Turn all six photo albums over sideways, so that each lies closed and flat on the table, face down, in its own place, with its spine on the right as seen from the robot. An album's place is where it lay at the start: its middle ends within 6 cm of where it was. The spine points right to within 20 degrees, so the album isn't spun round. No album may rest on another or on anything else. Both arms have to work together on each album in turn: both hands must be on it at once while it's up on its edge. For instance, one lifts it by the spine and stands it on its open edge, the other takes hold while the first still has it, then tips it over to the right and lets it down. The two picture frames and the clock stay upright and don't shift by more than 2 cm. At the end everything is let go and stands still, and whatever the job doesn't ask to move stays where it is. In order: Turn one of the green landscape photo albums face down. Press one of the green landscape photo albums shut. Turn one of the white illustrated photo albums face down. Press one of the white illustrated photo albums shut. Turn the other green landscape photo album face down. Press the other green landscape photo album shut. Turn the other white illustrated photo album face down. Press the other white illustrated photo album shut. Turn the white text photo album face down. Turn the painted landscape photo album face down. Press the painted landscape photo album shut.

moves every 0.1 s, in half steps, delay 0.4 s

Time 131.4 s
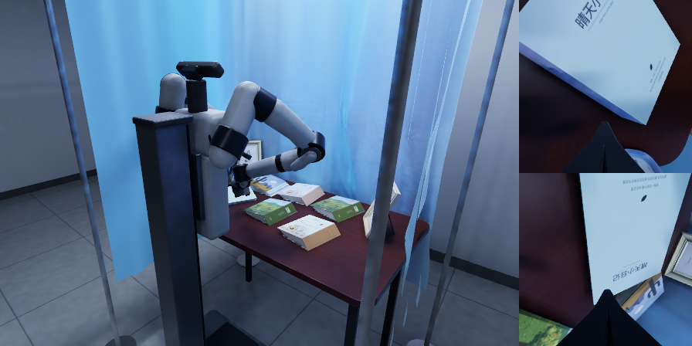C520 R477641572494573568472433569000e539565496 L460636613492588453460454421000e420533583

R493532511477500491500 L506536498
R492536506488500495500 L506530495
R496528498492500496500 L507518496
R492522494492500499500 L507512496
R493520495492500499500 L507510499
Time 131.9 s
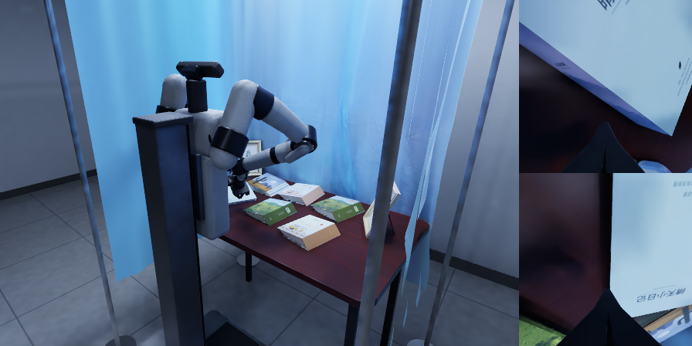C520 R477648576503588548465456583000e534563506 L459646614492588453460454420000e422539584

R492516499494500500500 L511508491
R490506503 L514506483
R488502502 L513504478
R493504501 L512504480
R493502501 L506504485
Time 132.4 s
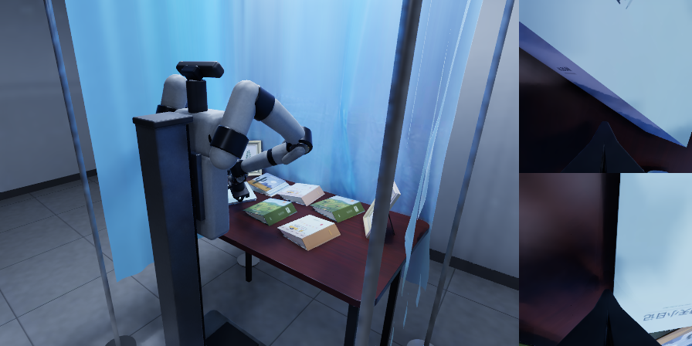C520 R477653578506590544464461585000e532565509 L459650614492588453460454420000e424542585

R491502502 L508502485
R490500503 L509502482
R490500506 L510502481
R490498506 L510502481
R491498505 L509500482
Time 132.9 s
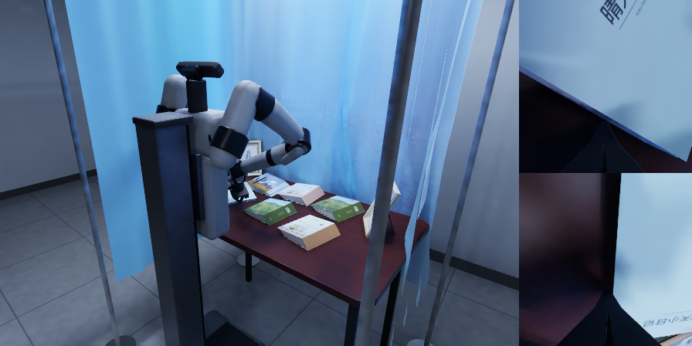C520 R477654579506590543464462585000e530565511 L461651612492588454459455421000e424542585

R491496502 L509500482
R491496502 L507500484
R491496502 L507502484
R491496502 L507502484
R491496502 L508500488
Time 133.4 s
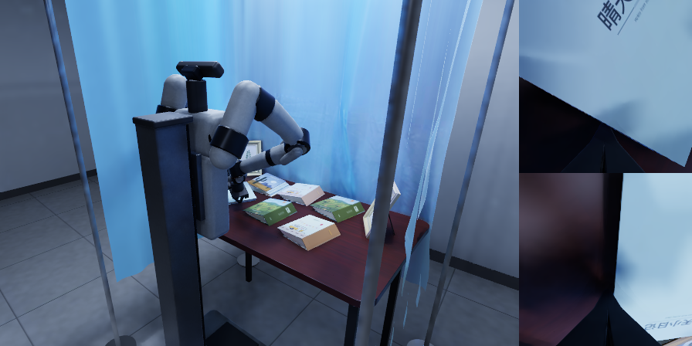C520 R477655579507591542464463586000e530566511 L461651611492589455460456420000e424542585

R491496502 L508500488
R494496502 L508500488
R497498503 L508500488
R497498503 L508500488
R497498503 L505500488
R497498503 L507500489
